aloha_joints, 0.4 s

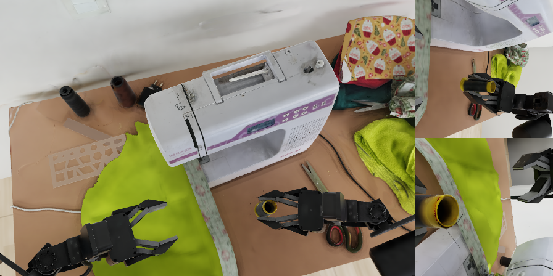R joints 27 -39 5 -127 -8 7 62, 233 -98 117, 5 91 -42, 100 -5 1, 35. L joints 61 42 13 -151 13 13 -37, 192 106 177, 36 -83 -43, -92 -40 0, 60. Camera 164 25 808, 31 2 -95, 5 -100 0
[1.067, 0.733, 0.231, -2.640, 0.229, 0.230, -0.641, 0.56, 0.480, -0.687, 0.083, -2.208, -0.147, 0.127, 1.084, 0.33]

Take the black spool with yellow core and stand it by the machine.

[1.174, 0.566, 0.486, -2.431, 0.346, 0.041, -0.719, 0.57, 0.486, -0.656, -0.047, -1.949, -0.207, -0.033, 1.088, 0.00]
